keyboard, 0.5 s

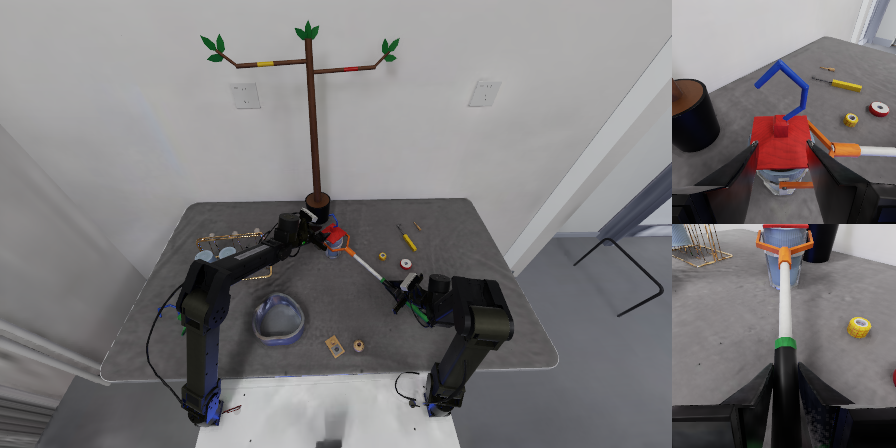R 195 829 475, -67 41 61, 67 1 74, 20. L -40 715 631, 64 43 64, 71 0 -70, 42. Camera 880, 0 73 68, 100 -1 0

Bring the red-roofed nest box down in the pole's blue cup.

R> x20 L> d18 f11 w20 i1 q1 x5
